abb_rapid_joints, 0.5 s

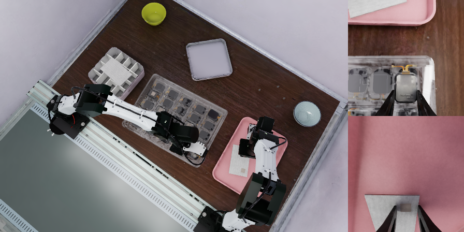R joints 14 106 66 -50 0 -11, 308 -322 19, 0 0 -100, 43 -90 0, 32. L joints -69 131 99 -27 7 13, 175 -126 34, 6 -52 -85, -99 -10 -1, 33. Camera -17 -179 1175, 23 16 -96, 58 -81 0
T_ROB_R: MoveAbsJ [14.4,105.5,65.6,-49.9,-0.3,-11.1], vmax, fine, tool0;
T_ROB_R: g_MoveTo 32.2;
T_ROB_L: MoveAbsJ [-69.3,130.9,99.2,-27.4,7.4,12.7], vmax, fine, tool0;
T_ROB_L: g_MoveTo 33.5;

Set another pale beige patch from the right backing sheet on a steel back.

T_ROB_R: MoveAbsJ [14.6,105.8,65.8,-49.3,-0.4,-10.7], vmax, fine, tool0;
T_ROB_R: g_MoveTo 32.3;
T_ROB_L: MoveAbsJ [-69.3,131.4,98.9,-27.6,7.3,12.7], vmax, fine, tool0;
T_ROB_L: g_MoveTo 23.0;
